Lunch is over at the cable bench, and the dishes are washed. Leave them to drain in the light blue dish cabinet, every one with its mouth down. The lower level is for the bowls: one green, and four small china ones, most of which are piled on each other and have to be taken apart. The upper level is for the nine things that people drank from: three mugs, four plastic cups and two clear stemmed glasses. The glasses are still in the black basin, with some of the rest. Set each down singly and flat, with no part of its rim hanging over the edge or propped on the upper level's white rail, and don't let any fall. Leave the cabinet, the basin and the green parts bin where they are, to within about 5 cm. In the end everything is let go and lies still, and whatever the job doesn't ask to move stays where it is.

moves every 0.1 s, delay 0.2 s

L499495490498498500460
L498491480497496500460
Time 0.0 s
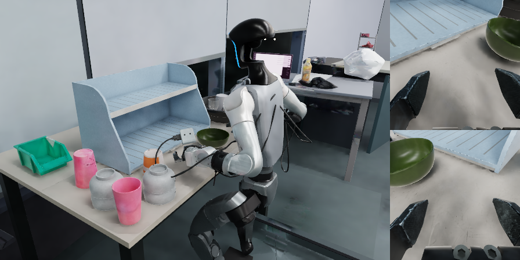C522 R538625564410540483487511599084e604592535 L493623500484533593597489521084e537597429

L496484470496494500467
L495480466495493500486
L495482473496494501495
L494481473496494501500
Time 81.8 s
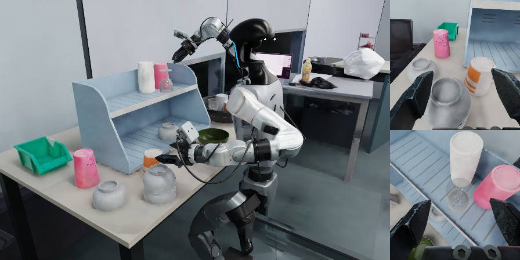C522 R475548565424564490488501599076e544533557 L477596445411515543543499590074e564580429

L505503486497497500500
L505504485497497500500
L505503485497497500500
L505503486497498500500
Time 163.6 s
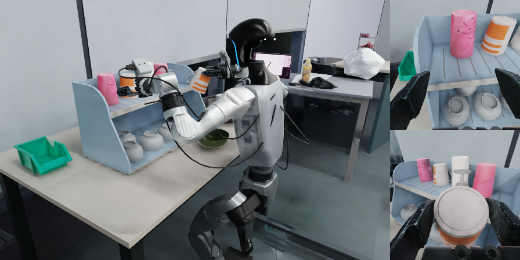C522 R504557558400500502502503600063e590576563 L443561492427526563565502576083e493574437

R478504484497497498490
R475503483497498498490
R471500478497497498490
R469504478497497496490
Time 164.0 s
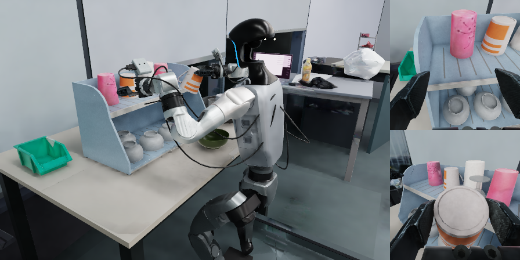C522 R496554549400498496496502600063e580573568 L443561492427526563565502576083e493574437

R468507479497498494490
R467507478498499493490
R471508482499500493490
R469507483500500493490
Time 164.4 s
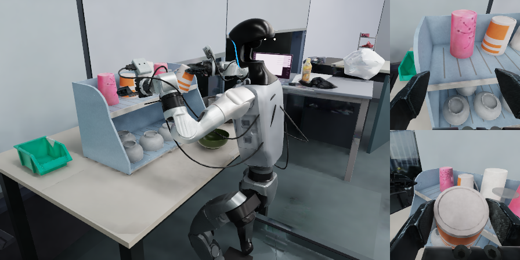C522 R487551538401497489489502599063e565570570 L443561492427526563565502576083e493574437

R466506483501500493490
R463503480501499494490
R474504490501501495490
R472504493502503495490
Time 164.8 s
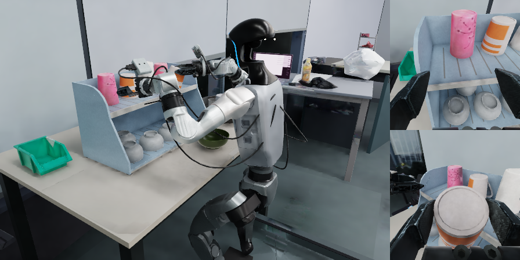C522 R478550529401503485485503599063e550568568 L443561492427526563565502576083e493574437

R467502490502502494490
R463500485502501494490
R461503491503503492490
R460505493503504490490
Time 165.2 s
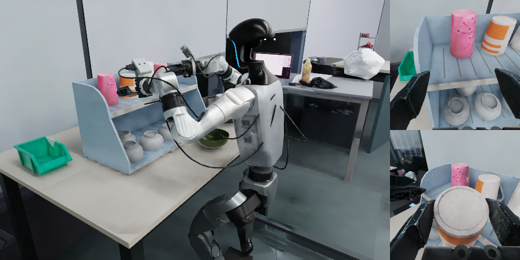C522 R467550523402509484485504599063e538563562 L443561492427526563565502576083e493574437

R462505497503504489490
R465507502503504490490
R469507504504505491490e482486477
R472507504504505491490e483485476
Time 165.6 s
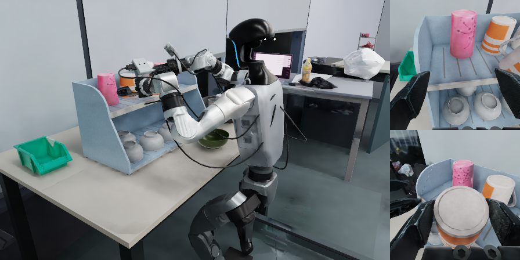C522 R456551520403520487487504599063e530558555 L443561492427526563565502576083e493574437

R476504503503504492490
R478501505503504493490
R480504503504503493490
R482506502504502494490
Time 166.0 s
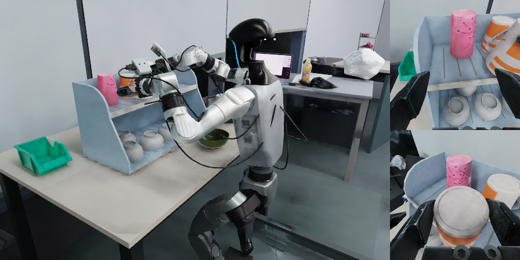C522 R447553521405530491492504600063e525553548 L443561492427526563565502576083e493574437

R484505504504503495490
R486504503504503495490
R488502503504503496490
R489501504504502497490
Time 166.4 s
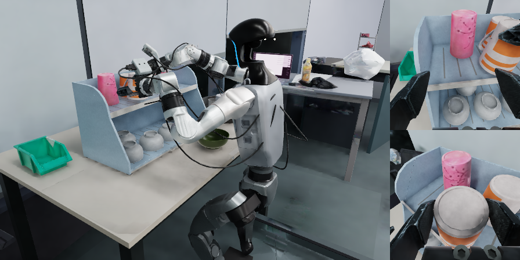C522 R441555521407537492493504600063e523548541 L443561492427526563565502576083e493574437

R491503504504502498490
R493505504505502498490
R496503504505502499490
R498502504505502500490
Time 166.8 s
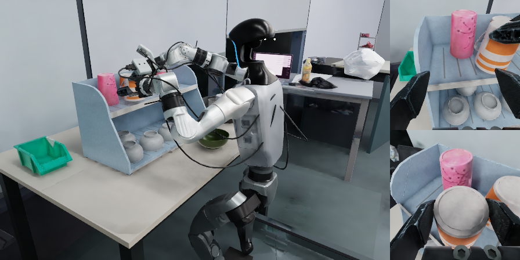C522 R437557521409541493494505600063e521544534 L443561492427526563565502576083e493574437

R499501503505501501490
R500503500505501501490
R500504501505501501490
R500501499504500501490
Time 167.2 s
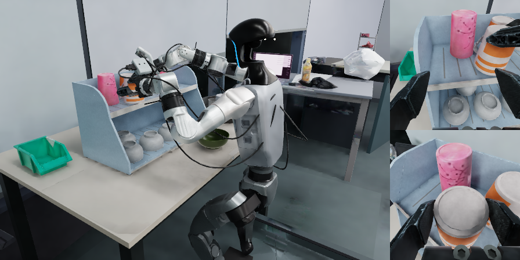C522 R437560522410542494496504600063e521545532 L443561492427526563565502576083e493574437

R500501498504500501490
R500501499503500500490
R500500498503500500490
R501501499503500499490
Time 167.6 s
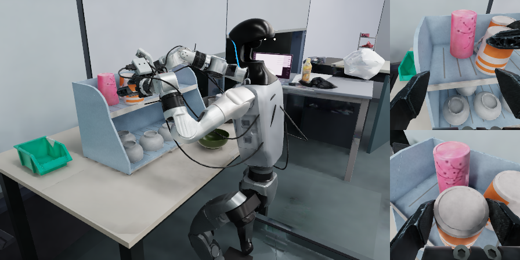C522 R436560522409540495496503600063e521546534 L443561492427526563565502576083e493574437

R501501499503500499490
hold
hold
hold
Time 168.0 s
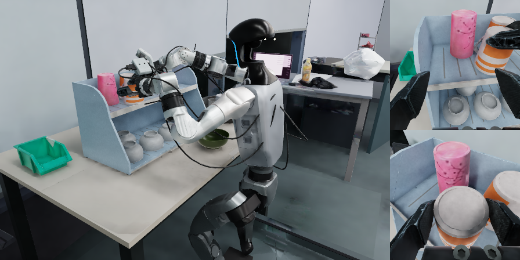C522 R437560522409541496496502600063e521546534 L443561492427526563565502576083e493574437

hold
hold
R500500500500500500522
R500500500500500500522
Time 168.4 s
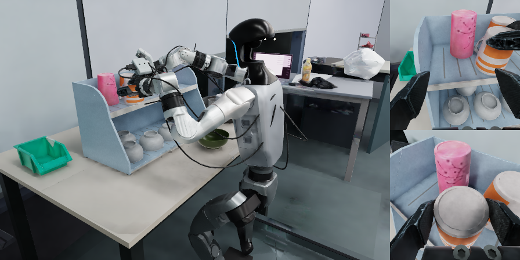C522 R437560522409541496496501600063e521546534 L443561492427526563565502576083e493574437

R500500500500500500515
hold
hold
hold
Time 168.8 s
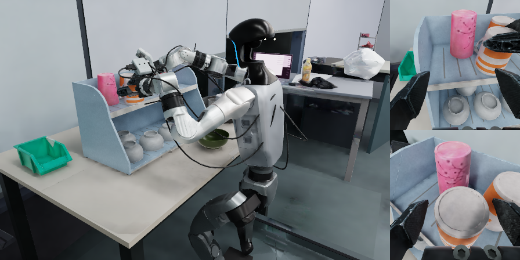C522 R437560522409541496496500600083e521546534 L443561492427526563565502576083e493574437

hold
R506496500
R512491501
R520485498
R526481497
R529480504498501499500
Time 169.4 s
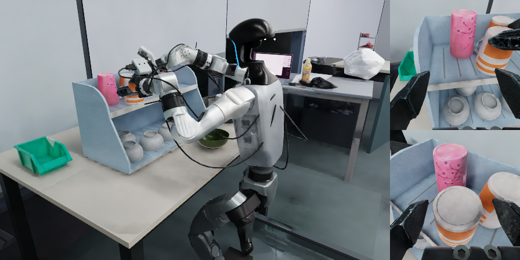C522 R439557523409541498497499600083e522546537 L443561492427526563565502576083e493574437

R529479512497503499500
R521485511497502499500
R516490518497504499500
R513493527496507499500
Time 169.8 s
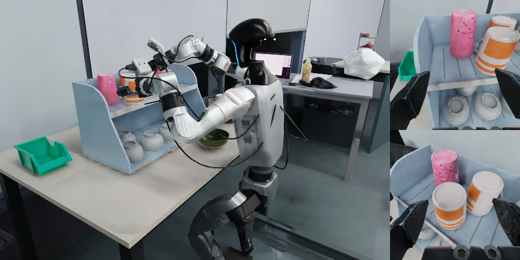C522 R449550528409541501501500600083e526545546 L443561492427526563565502576083e493574437

R514493536495509499500e506505511
R510495523496506499500e502506506
R509494525496506500500
R510493532496509499500
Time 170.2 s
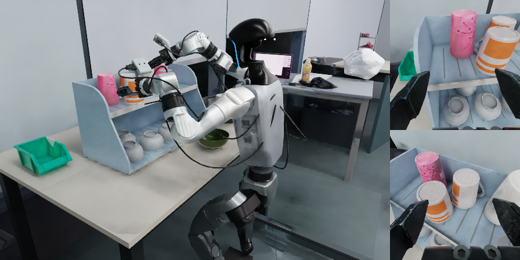C522 R453548537410543506509504600083e528545549 L443561492427526563565502576083e493574437

R512495541496511499500
R509497529496508499500
R509496525496507500500
R512498530496508499500
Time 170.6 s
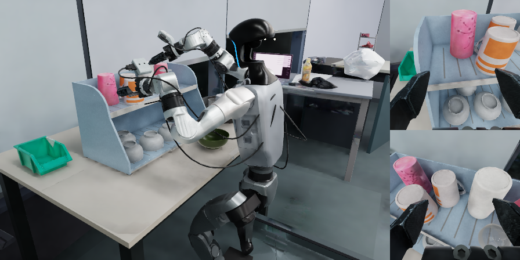C522 R456545548411544516520506598083e530545552 L443561492427526563565502576083e493574437

R515496538495510499500
R510498526496507499500e503500503
R510499525496507499500e502500502
R513497531497509499500
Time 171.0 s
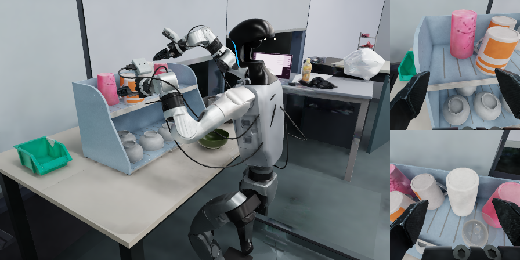C522 R460544559414545523531510595083e533544555 L443561492427526563565502576083e493574437

R518499541497512499500
R512499528498508499500
R511499525497507500500
R514500530497509499500
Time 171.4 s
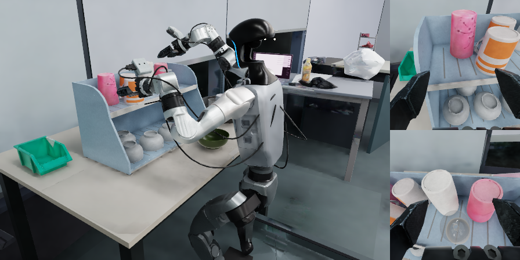C522 R464543570417547530541514590083e535543556 L443561492427526563565502576083e493574437

R518500538497512499500
R513501526498508499500
R513504526498508499500
R516504530498510499500
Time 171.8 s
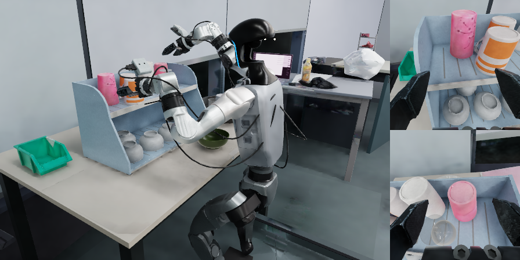C522 R469543581421549537551517584083e538541558 L443561492427526563565502576083e493574437

R520505537498513498500
R513504526499509499500
R514507525499509499500
R517510529499510499500
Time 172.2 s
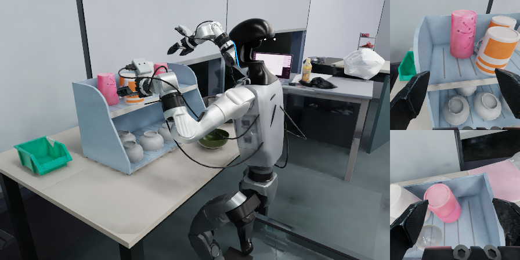C522 R475544592428552546562519576083e541539559 L443561492427526563565502576083e493574437

R521513535498512498500
R515511525499509498500
R516513524499509498500
R518514526500510499500
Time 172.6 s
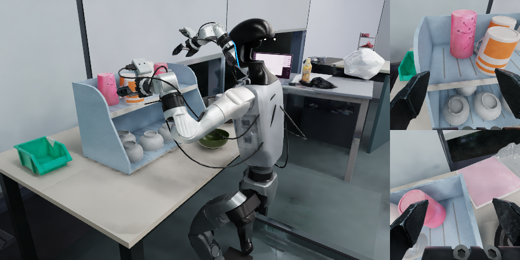C522 R481547602435554553571520568083e543540561 L443561492427526563565502576083e493574437

R521517530500512499500
R513510520500508499500
R514511517500507500500
R519519520500510498500
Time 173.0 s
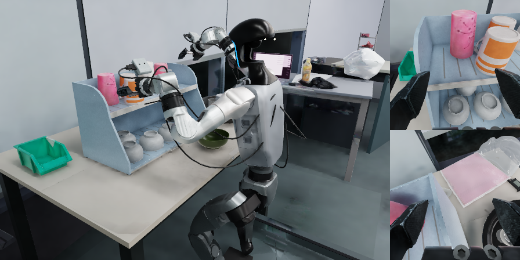C522 R487552611442555560579520558083e546543564 L443561492427526563565502576083e493574437

R522522523500512498500
R511510512501507501500
R514514510500508500500
R517521509500510499500
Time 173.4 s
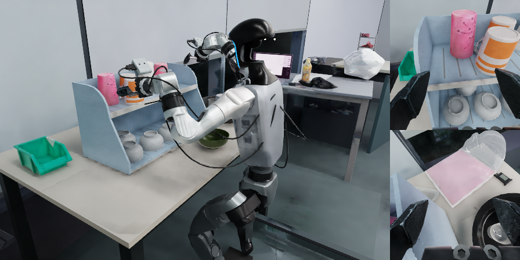C522 R494560618452558566586517548083e548547566 L443561492427526563565502576083e493574437

R521525511499512498500
R513512506500507500500
R514513502500508500500
R518522500500510498500
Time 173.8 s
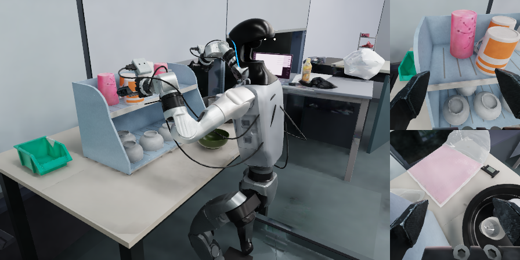C522 R501569622464561571592514536083e551556569 L443561492427526563565502576083e493574437

R521529499499512497500
R511515498500508500500
R510515495500508500500
R515522492500510498500
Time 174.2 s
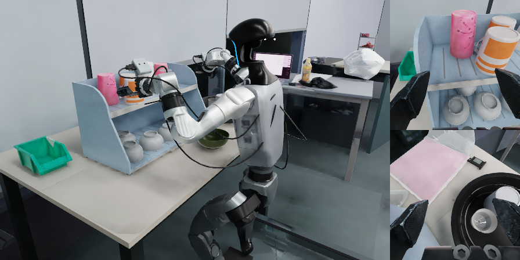C522 R507578623475563574597509525083e554564570 L443561492427526563565502576083e493574437

R519530490499511497500
R512517493500508499500
R512517493500508499500e501522494
R515521493499509498500e502524493
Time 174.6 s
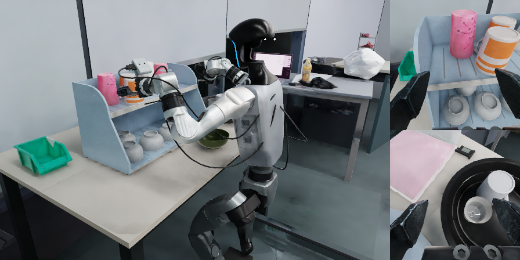C522 R513589620488565575599505512083e557573569 L443561492427526563565502576083e493574437

R519523494500510497500
R518515497502510498500
R510508498502506499500
R508507500501504499500
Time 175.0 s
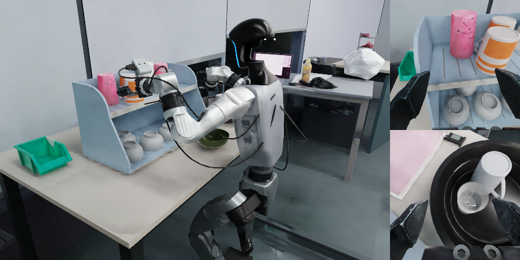C522 R517597617496567574600502504083e557579567 L443561492427526563565502576083e493574437

R508508501501504499500
R509511501501504499500
R507508501501504499500
R506507502501503499500
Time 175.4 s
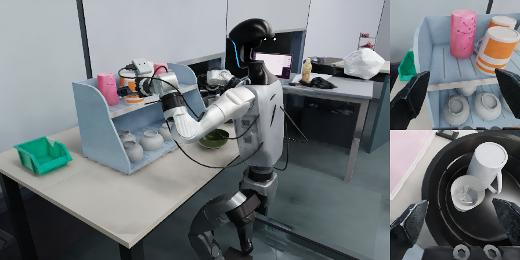C522 R519600616500568574600501499083e558582566 L443561492427526563565502576083e493574437

R506507501501503499500
R507508501501503498500
R506509501501502498500
R505505501
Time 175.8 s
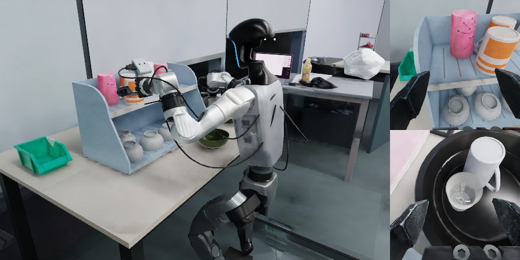C522 R521603616504568574600500495083e559584565 L443561492427526563565502576083e493574437

R505504501
R504502501
R503501501
R502500501
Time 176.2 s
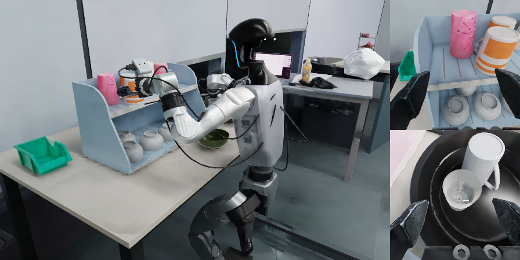C522 R522605616505567574600499494083e559584565 L443561492427526563565502576083e493574437

R503500501
R502500500
hold
hold
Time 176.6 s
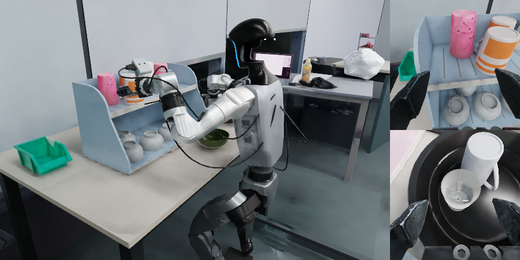C522 R522605617506567574600499494083e559584565 L443561492427526563565502576083e493574437

hold
hold
R501505504
R501510507
R502514509
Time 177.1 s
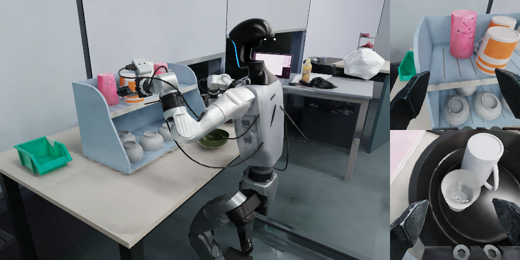C522 R522605617505567574600499494083e560585564 L443561492427526563565502576083e493574437

R503515510
R503515510
R503515510
R502513510
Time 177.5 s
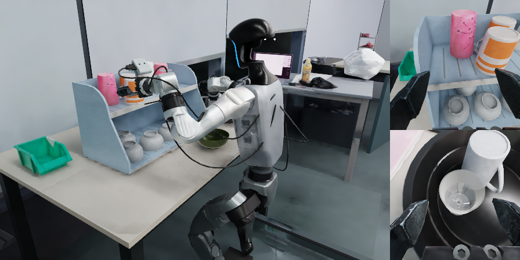C522 R522609620505567574600499494083e560585564 L443561492427526563565502576083e493574437

R501512510
R500510510
R500510509
R500509507
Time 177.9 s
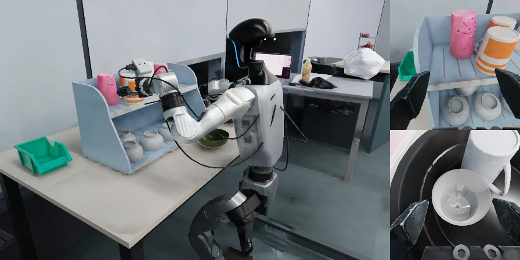C522 R523613623505567574600499494083e559584564 L443561492427526563565502576083e493574437

R500507505
R499503503499500500460
R499501501500500500460
R499500500500500500468
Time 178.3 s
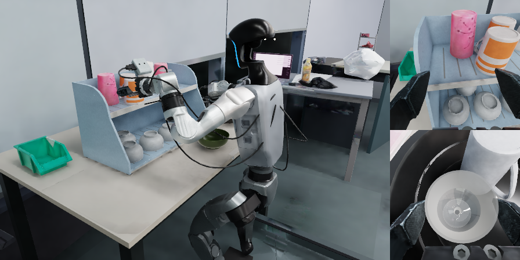C522 R523616625506567574600499493076e558584565 L443561492427526563565502576083e493574437

R499500500500500500482
R499500500500500500482
R499500500500500500482
R499495500
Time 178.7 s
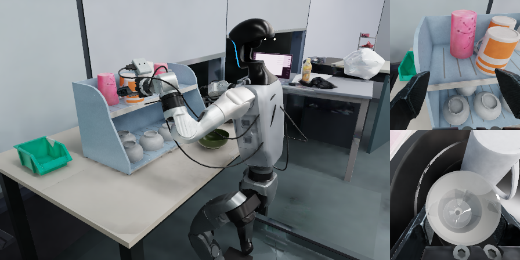C522 R523616626506567574600499493055e558583565 L443561492427526563565502576083e493574437

R499491500
R499484500
R498476501
R498471501
R498470500
R499479500
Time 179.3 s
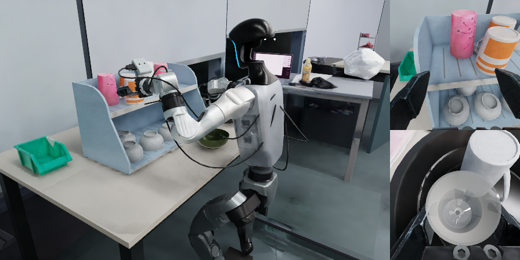C522 R523611626507567574600497493055e558582566 L443561492427526563565502576083e493574437

R499488500
R499495501
R499495501
R499495501
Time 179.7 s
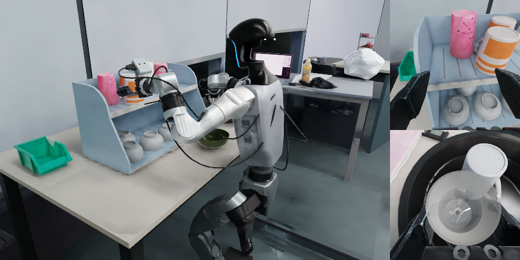C522 R523606625507567574600497493055e557580566 L443561492427526563565502576083e493574437

R500496501
R499496501
R499497501
hold
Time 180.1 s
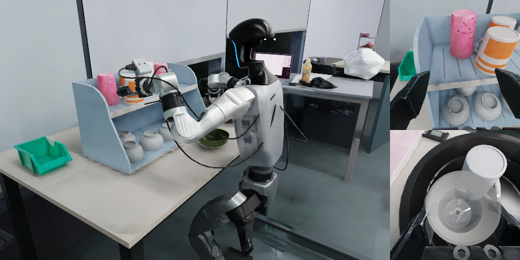C522 R523606626506567574600498493055e557580567 L443561492427526563565502576083e493574437

hold
hold
R501496494507498498490 L507496505502507496493
R501492489514495496490 L513492509505514493493
R500487485520493496490 L519489512506519491500
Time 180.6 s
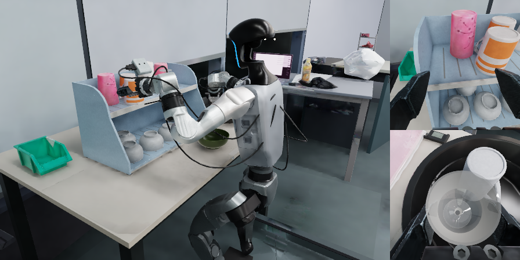C522 R523605626506566575600498494055e558580566 L443561492427526564566501575082e493573437

R496485483522492496490 L521489513507520491500
R497484483523492496490 L523489513507521491500
R498484483523492496490 L524491513507522490500e501490496
R499483482523493496490 L525492512507521490500e501490496
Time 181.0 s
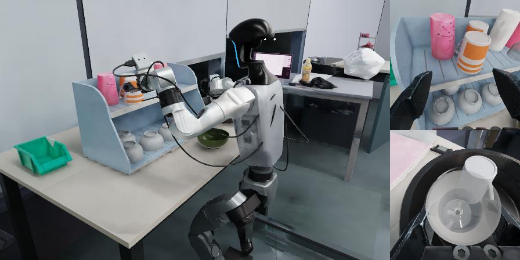C522 R524602620501546589600493502055e566586564 L450556497448526581582488556077e492570436

R499482482524493496490 L524492513508521491500
R499481481524494495490 L526491514509522490500
R499481480524494495490e511513489 L524490512507521491500
R498480479523494495490e508513488 L523492509506521490500
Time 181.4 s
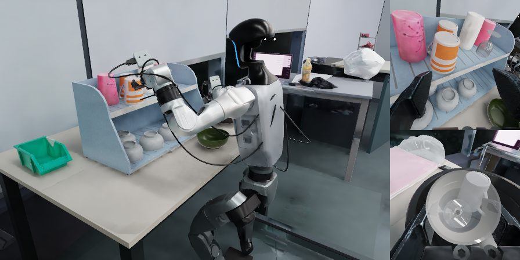C522 R523598614495525597599487509055e571590561 L458553501470522593591476535077e492567436

R498480478523495494490 L522492508505521490500
R496479476524495494490 L520495511504518491500e497492504
R496481474524495494490 L518498514503515492500e496494506
R495480472524495494490 L511500511502510495500
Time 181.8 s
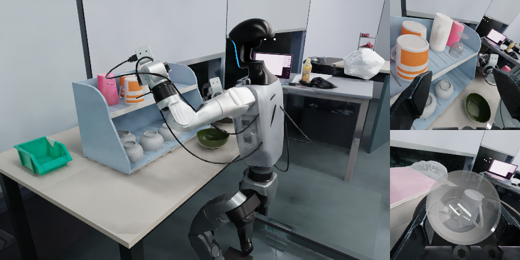C522 R522592607488499599597478512055e575593558 L467549505497516599593465508077e490565439

R495479471523495494490e503511489 L507497506502506497500
R493480469523496493490e501513487 L502499502
R494479469523497493490
R492477469524497493490
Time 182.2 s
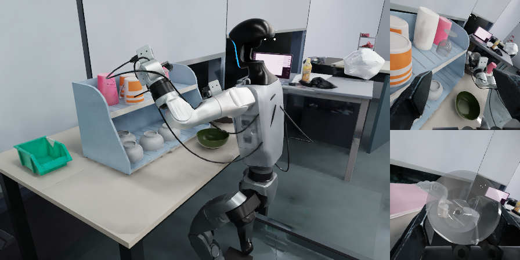C522 R520585598480474594594469512055e576594557 L470548508508514599592460498077e489564440

R491480467523496494490
R490481467524496494490e499507492
R490483467523496494490e499509490
R489483467523497494490
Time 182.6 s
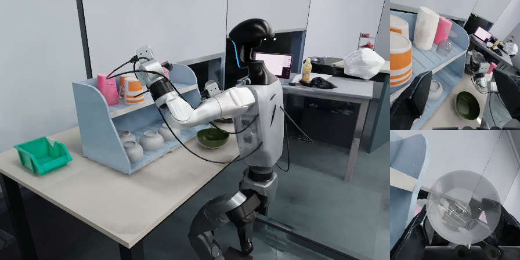C522 R516576587471448581591458506055e575596556 L470548508508514599591459498077e489564440

R488484467524497493490
R486487467523496493490
R486490468523497493490e495502498
R484492467523497493490e494503497
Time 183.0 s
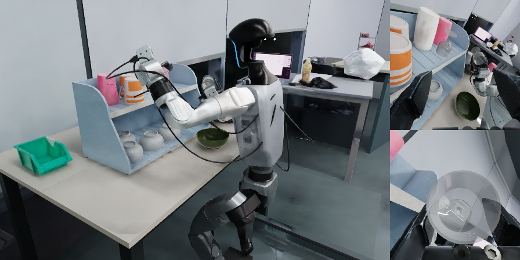C522 R512570578465432565588453499055e573597555 L470548508508514599591459498077e489564440

R484491467523497494490
R483492467523496494490
R483494468523497493490
R482496468523497493490
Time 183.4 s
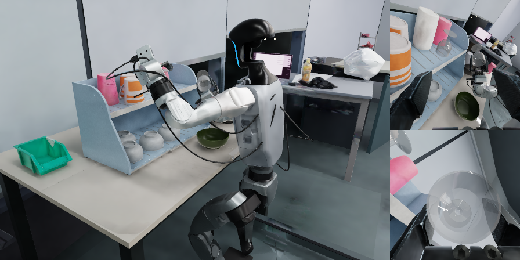C522 R506566567457420542585449490055e570596556 L470548508508513599591459498077e489564440

R482496468523497494490
R481498468523497494490
R481499468523497494490
R481501468522497494490
